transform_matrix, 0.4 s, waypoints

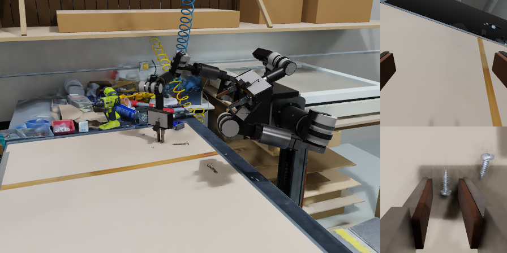R 556 -152 14, 0 0 -100, 60 -80 0, 19. L 462 442 388, 93 1 -36, 12 -95 30, 74. Camera 1035 1612 757, -32 -88 -34, -94 35 0
right matrix: 0.799 0.601 -0.004 0.556 0.601 -0.799 0.003 -0.152 -0.001 -0.005 -1.000 0.014; gripper: 0.019
left matrix: 0.335 0.121 0.935 0.462 0.320 -0.947 0.008 0.442 0.886 0.296 -0.356 0.388; gripper: 0.074

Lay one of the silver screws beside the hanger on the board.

right matrix: 0.800 0.601 -0.005 0.556 0.601 -0.800 0.003 -0.152 -0.002 -0.006 -1.000 0.013; gripper: 0.015
